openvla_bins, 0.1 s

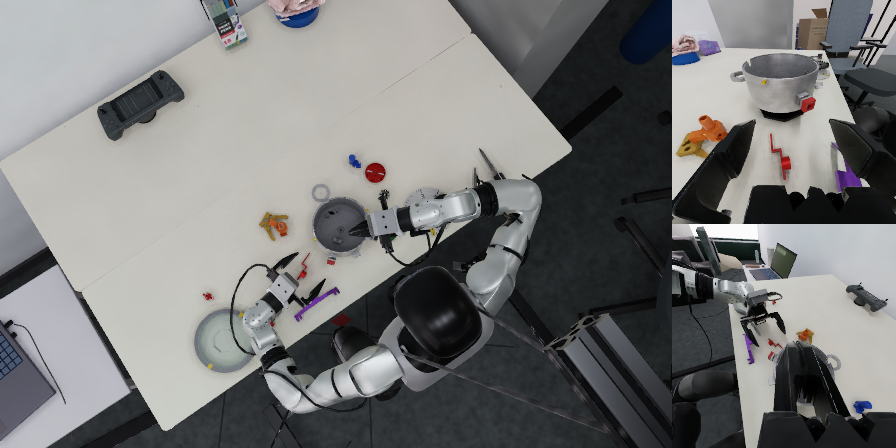R 38 17 1246, -89 23 38, -21 -97 10, 0. L -63 105 1377, 68 -62 39, 71 69 -15, 81. Camera 1440, -1 -20 -98

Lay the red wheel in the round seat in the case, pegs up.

125 119 134 133 132 126 0 128 128 128 128 128 128 254
